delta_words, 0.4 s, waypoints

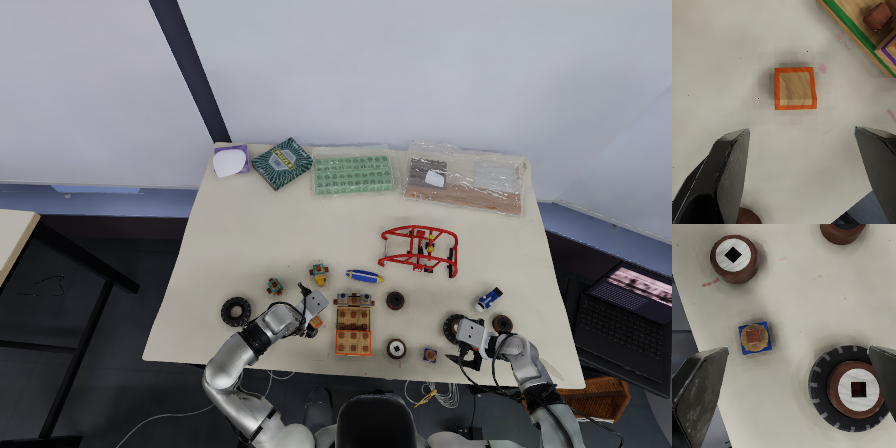R 292 911 163, -54 79 28, 43 -3 90, 80. L -81 946 213, 22 96 17, 66 -2 -75, 59. Camera 1021, 0 88 48, 100 0 0

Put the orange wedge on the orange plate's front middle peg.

R right 1 tipaway 0 open 1 L right 9 down 52 away 8 tipleft 1 close 1
